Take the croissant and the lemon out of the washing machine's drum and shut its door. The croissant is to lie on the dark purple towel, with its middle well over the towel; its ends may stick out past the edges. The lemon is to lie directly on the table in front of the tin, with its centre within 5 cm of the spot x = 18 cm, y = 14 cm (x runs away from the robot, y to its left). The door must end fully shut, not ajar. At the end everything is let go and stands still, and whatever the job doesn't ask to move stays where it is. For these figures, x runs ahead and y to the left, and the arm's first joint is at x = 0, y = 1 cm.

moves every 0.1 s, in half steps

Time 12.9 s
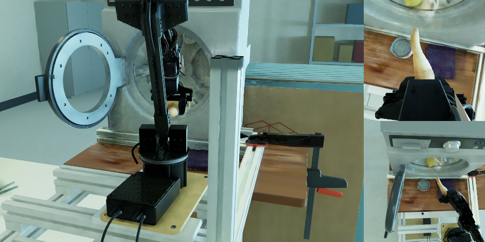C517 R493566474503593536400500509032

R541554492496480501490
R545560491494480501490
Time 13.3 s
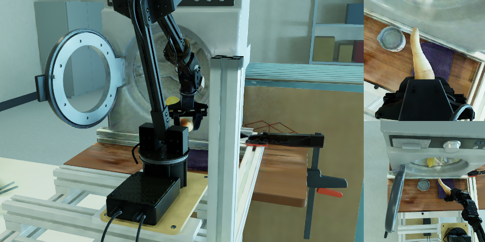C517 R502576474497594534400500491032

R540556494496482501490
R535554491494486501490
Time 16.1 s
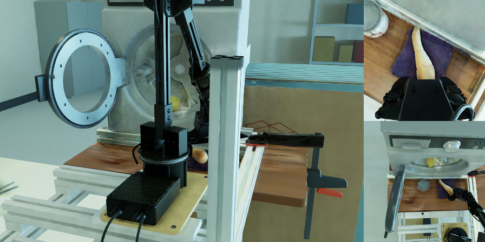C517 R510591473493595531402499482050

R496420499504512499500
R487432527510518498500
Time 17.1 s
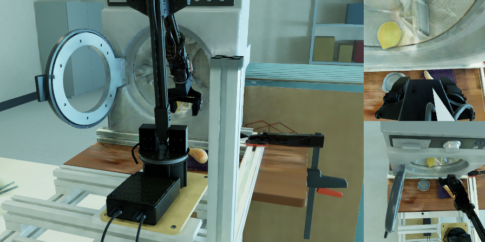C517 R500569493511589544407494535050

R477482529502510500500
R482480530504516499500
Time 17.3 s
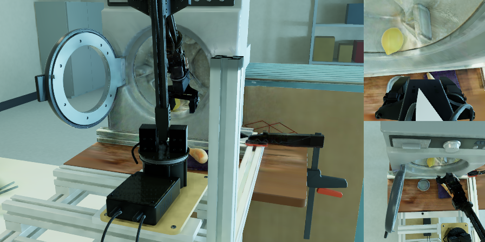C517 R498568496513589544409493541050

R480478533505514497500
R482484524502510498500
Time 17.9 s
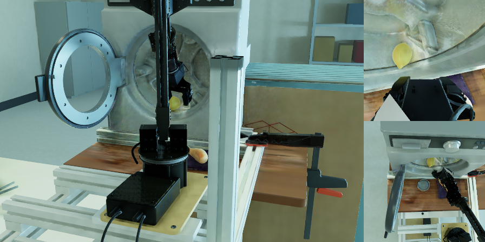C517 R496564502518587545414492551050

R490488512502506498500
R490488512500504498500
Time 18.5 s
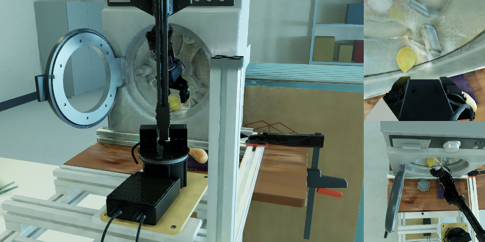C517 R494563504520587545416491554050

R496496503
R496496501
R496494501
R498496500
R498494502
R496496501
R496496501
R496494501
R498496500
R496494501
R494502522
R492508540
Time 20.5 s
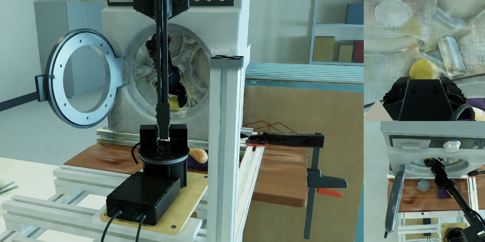C517 R493570518521588542417493555050

R493504516
R493506514
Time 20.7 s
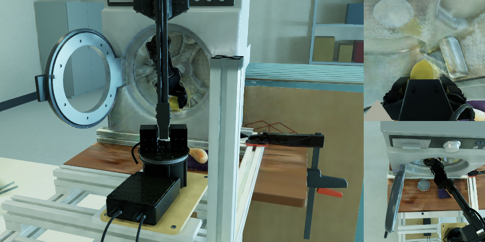C517 R493571519521588543417493555050

R491506514
R492504510
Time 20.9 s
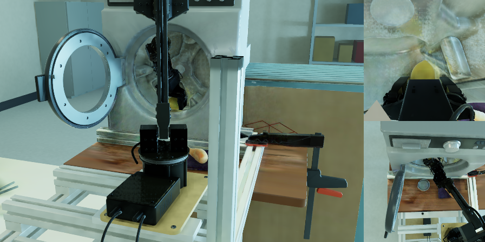C517 R493572519521588542417493556050

R492500510
R494500509
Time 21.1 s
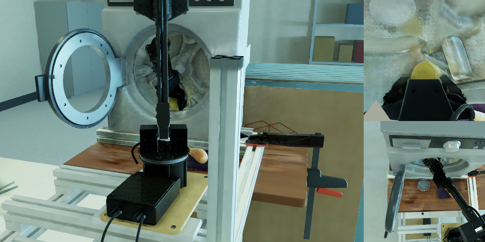C517 R493573520521588542417493555050

R494496509504498499460
R493496507502498500460
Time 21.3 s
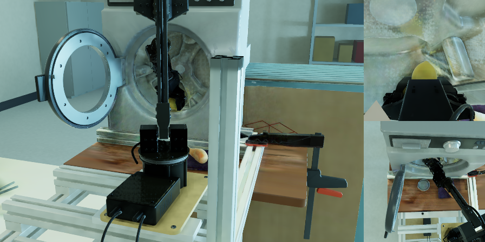C517 R493573520521588543417493555039

R495494505502500498462
R495494505502500498463
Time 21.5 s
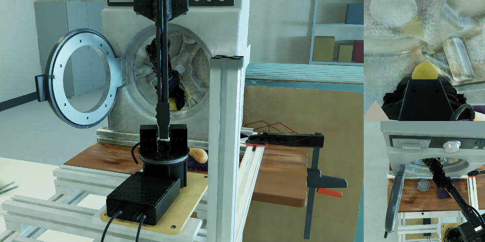C517 R493573520521588543417493555038

R495494505502498500464
R493494506
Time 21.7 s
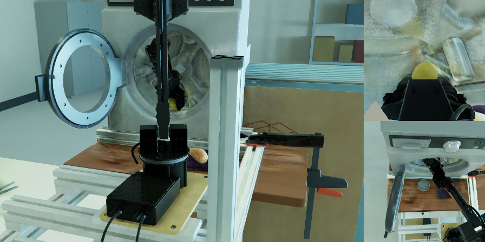C517 R493573520521588543417493556038

R493494504
R495494503
R493494506
R493494506
R495494503
R495494503
R493494506
R495494505
R495494503
R495494503
R493494506
R495494505
R495494503
R487478486
R481464467
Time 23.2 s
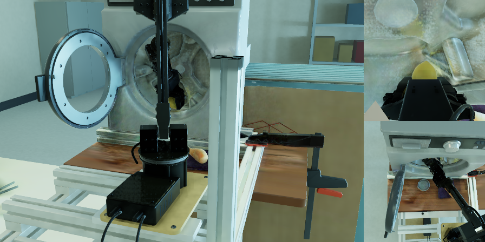C517 R492571519521587544417492555038

R472466451498490502490
R464482436493484507490
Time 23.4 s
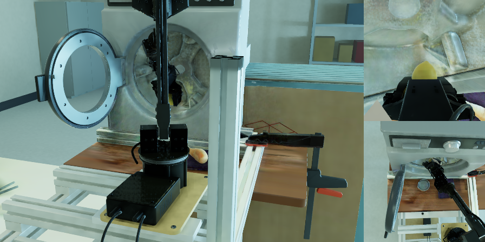C517 R489569514518588544415491552038

R464490434491482508490
R466498435491482508490
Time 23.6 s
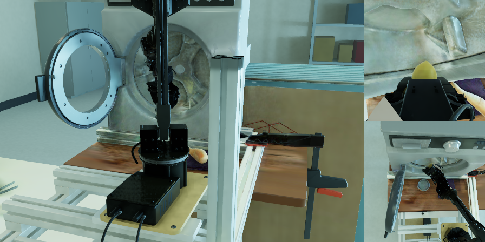C517 R487569509514589543413490548038

R464504434490480510490
R464506434490478510490
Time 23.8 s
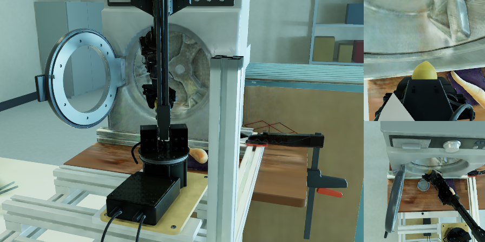C517 R483570501506592539409488541038

R467516437489476506490
R469528439489476504490
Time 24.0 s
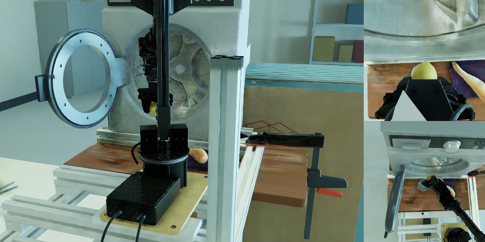C517 R480572494501594535407488534038

R470532441489478504490
R474540450492476502490
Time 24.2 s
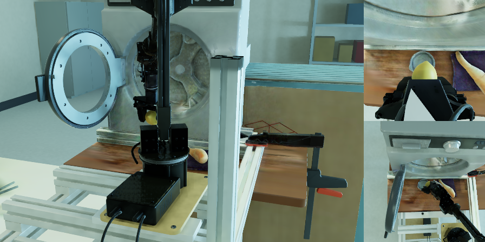C517 R478576488497595531404488527038

R477548456491476498490
R478554453489476496490
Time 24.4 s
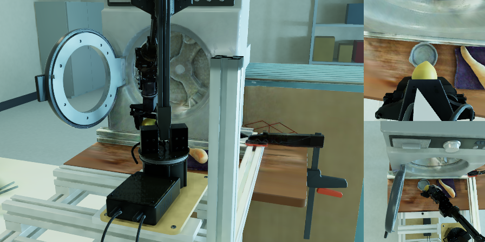C517 R476581484496596529403490520038

R484534471493484497490
R487536478494488499490
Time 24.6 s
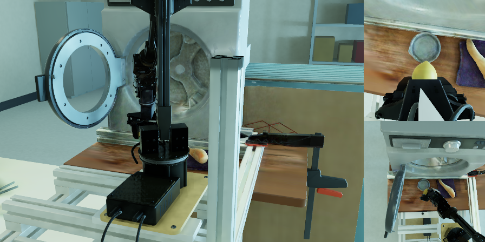C517 R475585482495596526402491515038

R489538486496490499490
R490542480493490497490
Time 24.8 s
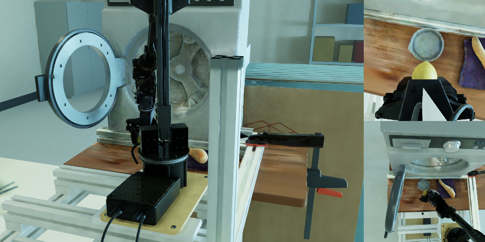C517 R474589480494597525401491513038

R491532486496490499490
R494520489498492498490
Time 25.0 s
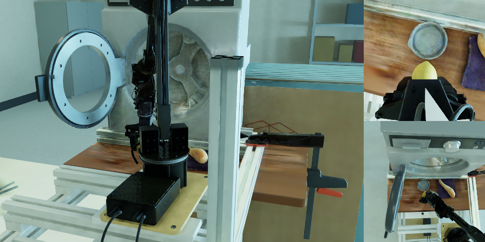C517 R474592479494597523401492510038

R494516493
R496516499
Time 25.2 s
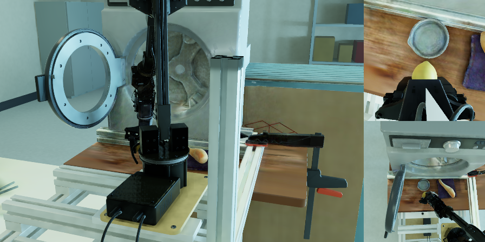C517 R474593479494597523401492510038

R496516499
R495516497
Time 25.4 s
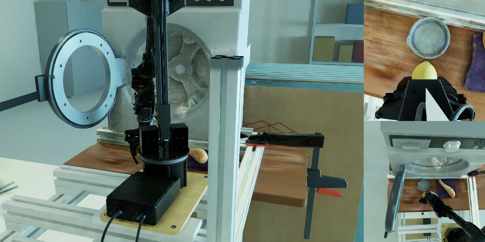C517 R474595479494597523401492510038

R496516499
R496516499
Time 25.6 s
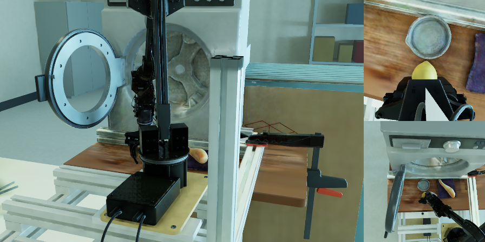C517 R473597479494597523401492510038

R497512496
R495504497500498500515
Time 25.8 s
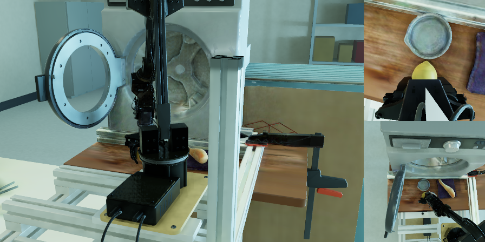C517 R474597479494597523401492510038

R496502499500498500515
R496500499500498500512
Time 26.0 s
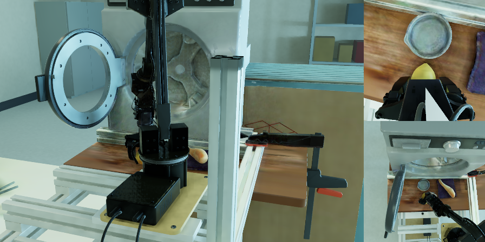C517 R474598479494597523401492510049

hold
R496500501
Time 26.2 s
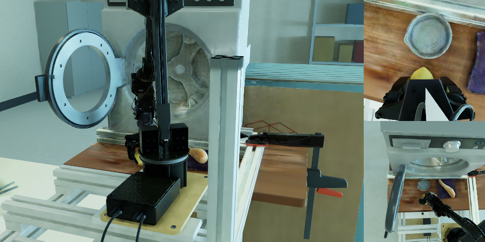C517 R474598479494597523401492510050

R496500501
hold
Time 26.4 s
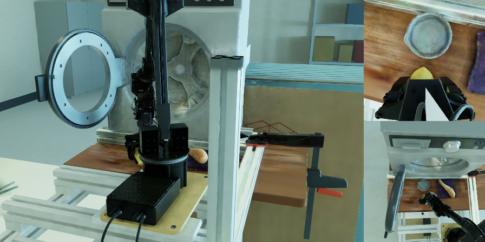C517 R473598478494597523401492510050

hold
hold
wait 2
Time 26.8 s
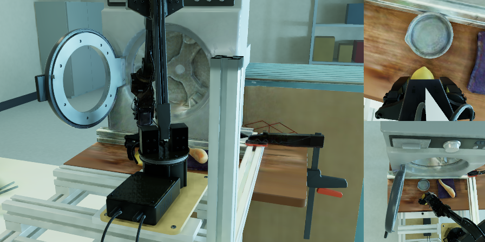C517 R473598478494597523401492509050

hold
hold
R501474496
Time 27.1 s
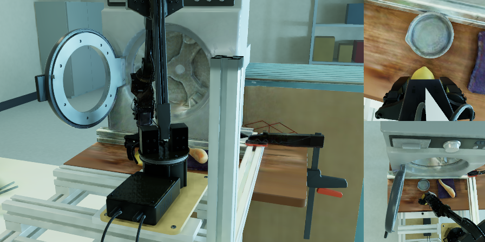C517 R473597478494597523401492509050

R502450489
R499424486502498500500
